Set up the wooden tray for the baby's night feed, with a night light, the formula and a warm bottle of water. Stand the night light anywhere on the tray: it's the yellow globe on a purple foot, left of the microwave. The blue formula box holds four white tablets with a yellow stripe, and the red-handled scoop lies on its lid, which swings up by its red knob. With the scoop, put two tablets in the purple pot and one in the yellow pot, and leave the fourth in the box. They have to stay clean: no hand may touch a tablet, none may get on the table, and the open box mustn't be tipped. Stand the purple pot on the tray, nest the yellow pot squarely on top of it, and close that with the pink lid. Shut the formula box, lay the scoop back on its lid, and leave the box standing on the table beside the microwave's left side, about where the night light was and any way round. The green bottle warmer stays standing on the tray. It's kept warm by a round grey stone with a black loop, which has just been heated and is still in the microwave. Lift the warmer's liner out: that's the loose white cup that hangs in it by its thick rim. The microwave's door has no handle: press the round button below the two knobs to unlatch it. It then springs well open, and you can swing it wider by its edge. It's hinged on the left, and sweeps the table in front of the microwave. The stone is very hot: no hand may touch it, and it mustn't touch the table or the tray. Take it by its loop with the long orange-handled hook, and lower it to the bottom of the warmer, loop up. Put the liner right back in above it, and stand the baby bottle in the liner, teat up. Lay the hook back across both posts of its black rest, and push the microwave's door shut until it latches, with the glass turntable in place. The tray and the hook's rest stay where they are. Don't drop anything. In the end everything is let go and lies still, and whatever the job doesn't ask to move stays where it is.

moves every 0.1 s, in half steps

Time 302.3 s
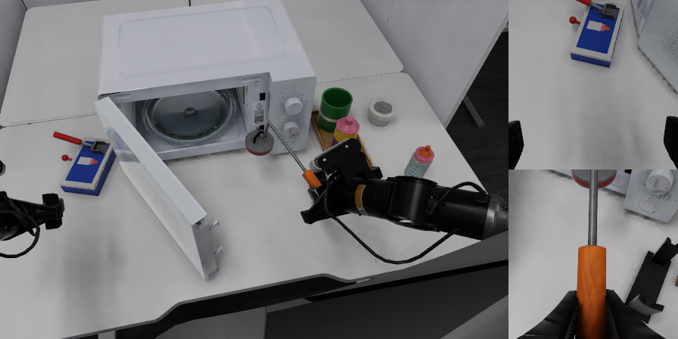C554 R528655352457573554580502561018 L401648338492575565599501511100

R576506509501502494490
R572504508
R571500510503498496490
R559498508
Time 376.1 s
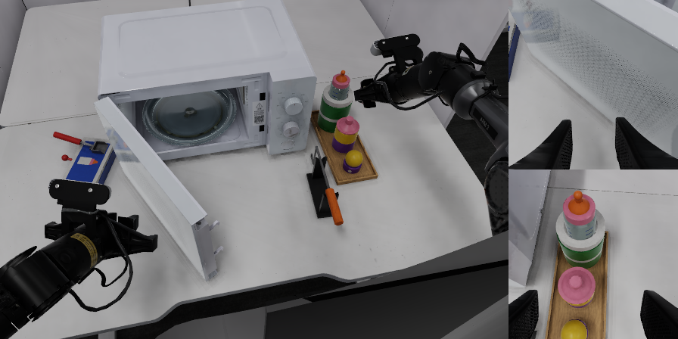C554 R563645407481576562596501529072 L447645331514568572598500481028

R533478425502490500500 L575494523504512501488
R533478425502490500500 L572494541504512501488
R528482432500490502500 L565494546504512503489
R519488447500492502500 L568492550504512501491
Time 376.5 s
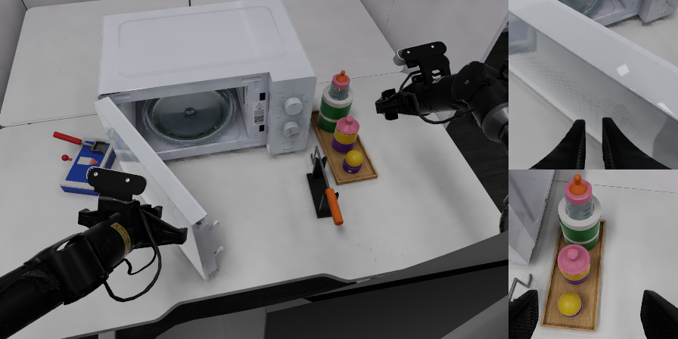C554 R569640395478574563594500533072 L458645337517569571597501476009

R513494460498494502500 L572492555504512499493
R507496469 L568492552504512499495
R503500480 L567490558504510499500
R500504488 L566490562504508499500
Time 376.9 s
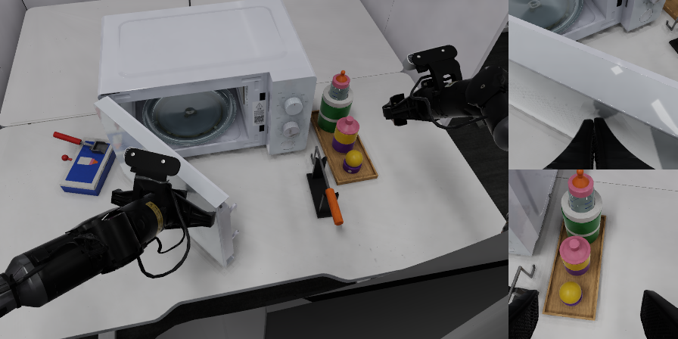C554 R571639391477574563594500535072 L469646345520569569596501471000

R499506494 L559492559504508499500
R499506496 L556492563504506499504
R499504496 L555492568
R499504496 L549492567
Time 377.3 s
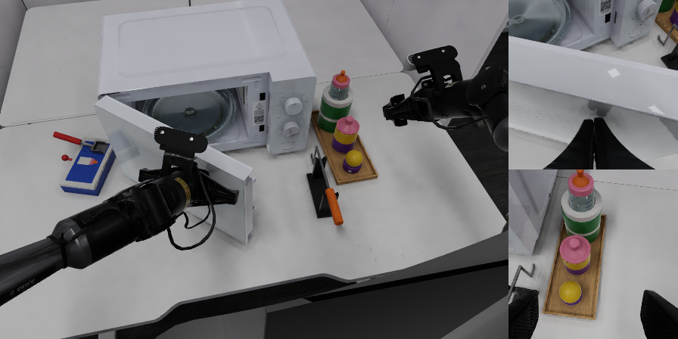C554 R571639391476574563594500535072 L478645355522569569595501469000

R499504496 L547492571
R499504496 L544494575
R499504496 L541494570
R498504498 L538494574502498498500
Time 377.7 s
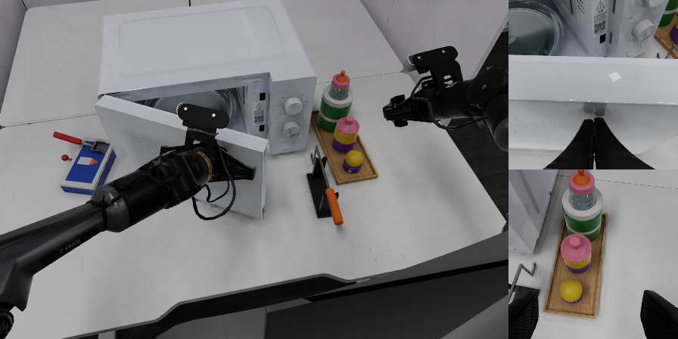C554 R571639391476575562594501535072 L484645367521568570595502469000

L535494577
L530496574500496498500
L521496577500496500500
L515498580500494500500
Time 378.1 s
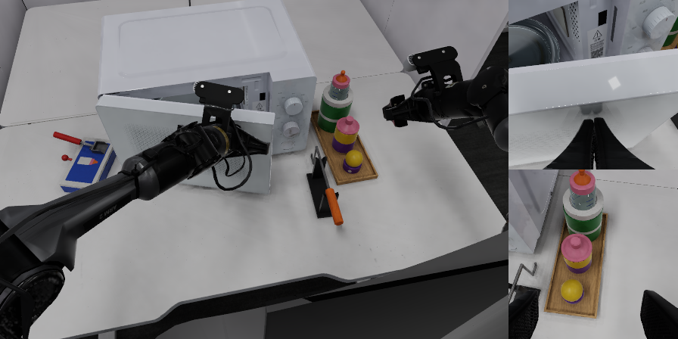C554 R571639391476575562594501535072 L490644380521567571596501471000

L509500575500492502500
L505500576500492502500
L502500580500492502500
L501500567500492502500
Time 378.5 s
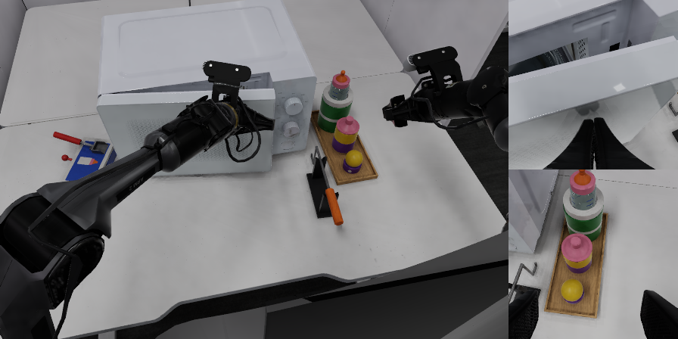C554 R571639391476575562593501535072 L491644393518567572597501475000

L498500559498494502500
L495500554498494502500
L493498554500494502500
L487498563504494501500
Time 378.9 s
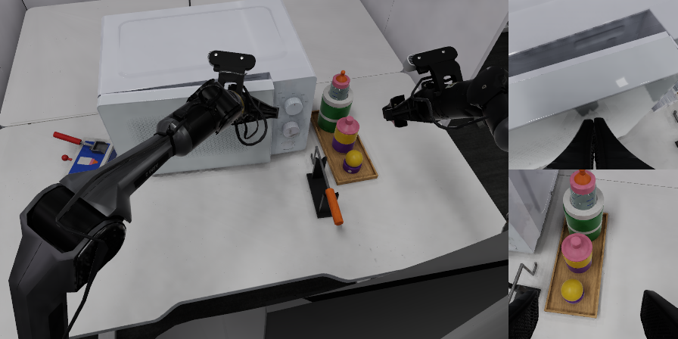C554 R571639390476575562593501535072 L492645397515571569598500478000

L484496568508496499500
L481494572510496500500
L477492561510496500500
L478492547510498500500
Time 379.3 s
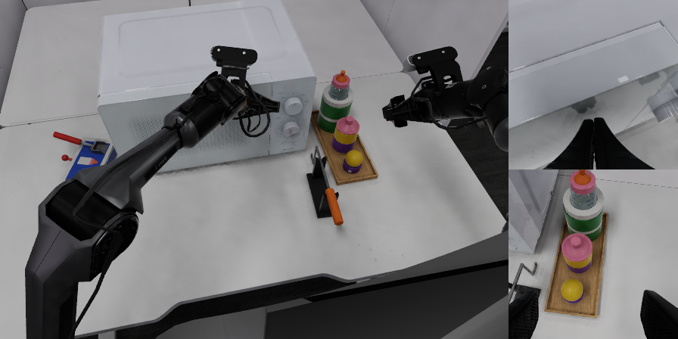C554 R571639390476575562593501535072 L492647402513572568598501480000

L500500500500500500500
L500500500
L497500506
L497500504
L497496491504502501540
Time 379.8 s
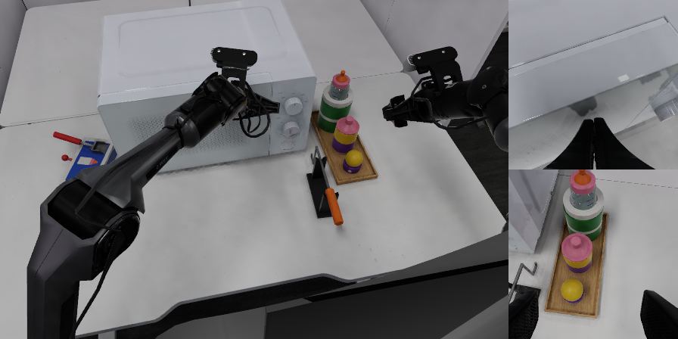C554 R571639390476575562593501535072 L492647402513573567598501480000

L498492479508504499540
L500484453512508500537
L505472436514512498518
L511470435515514496506
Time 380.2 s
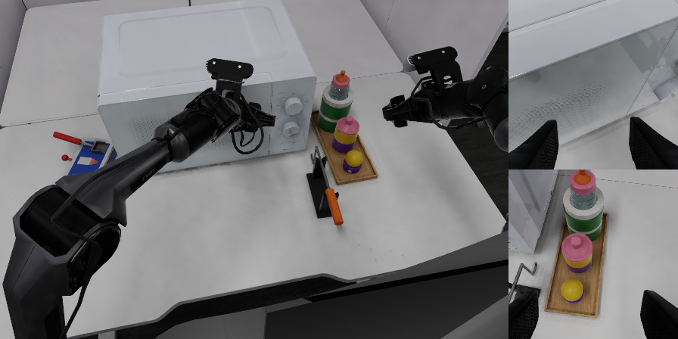C554 R571639390476575562593501535072 L491647394515571569597502477050

L518476440511512496511
L517484448509510497510
L516488454506510499505
L515490460504508499500
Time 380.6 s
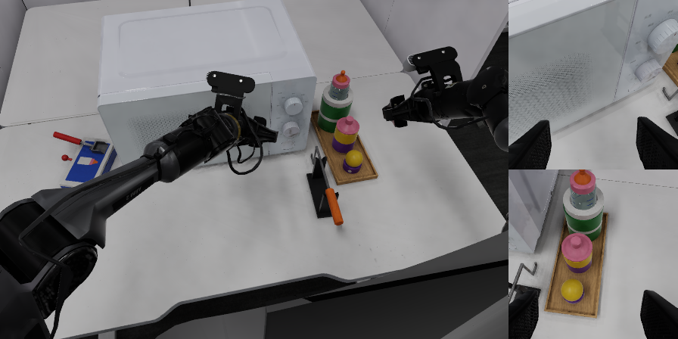C554 R571639390476575562593501535072 L493646385519569570596502472060

L514488468504508499500
L513488474504506499500
L512490478504506499500
L510490479504504499500
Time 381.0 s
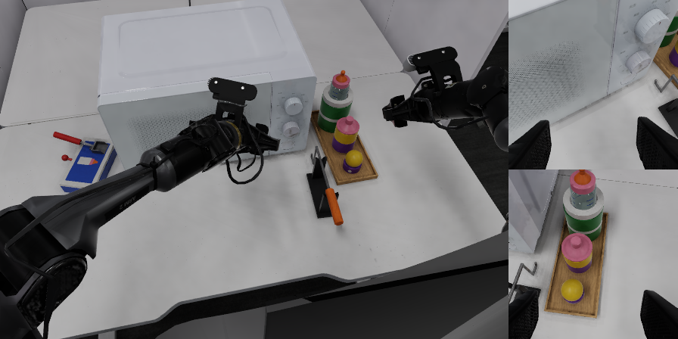C554 R571639390476575562593501535072 L494646381521569570595502470060

L510490479
L510490479502504498500
L509490483502504498500
L508490489
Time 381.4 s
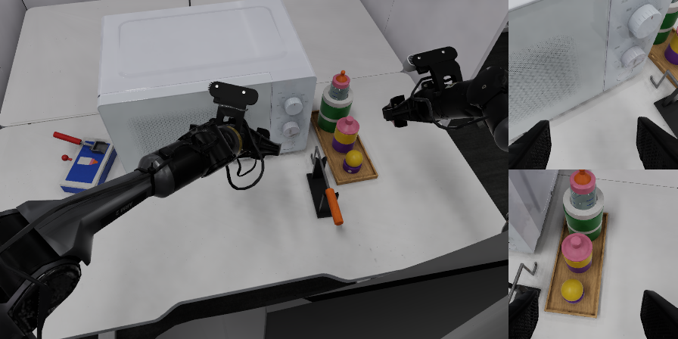C554 R571639390476575562593501535072 L494645379521568570595502469060

L507492493
L505494495
L505494495
L505494497
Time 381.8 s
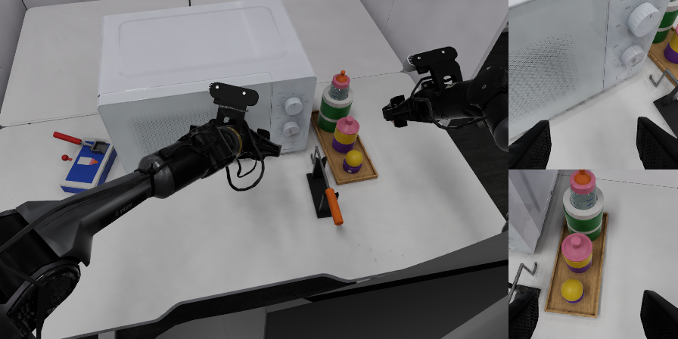C554 R571639390476575562593501535072 L494646378522569570595502468060

L507492497
L507490497
L507490497
L507492497
L507492497
L507490497
L507490497
L507492497
L507490497
L507490497
L507490497
L507492497
L507492497
L505492497
L504492499
L504492499
L504492499
L504492499
L504494499
L504494499
L502494498
L502494498
L502496498
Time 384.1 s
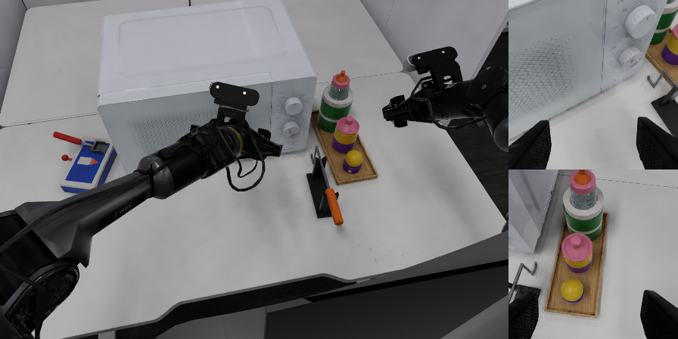C554 R571639390476575562593501535072 L495645378522568570595502468060

L502496498
hold
hold
hold
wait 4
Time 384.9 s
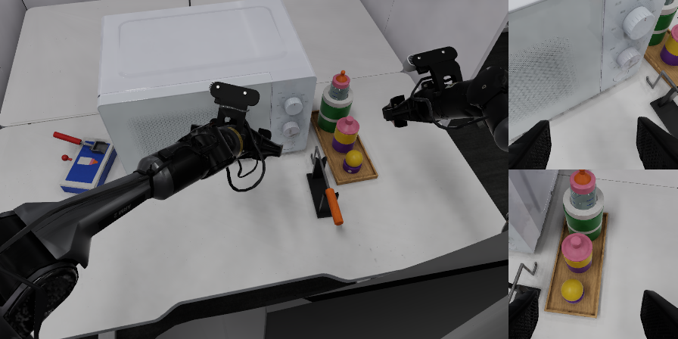C554 R571639390476575562593501535072 L495645378523568570595502468060

hold
hold
hold
hold
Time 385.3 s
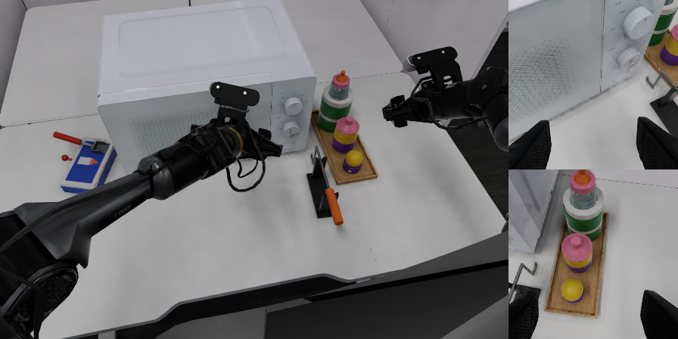C554 R571639390476575562593501535072 L495645378523568570595502468060

done
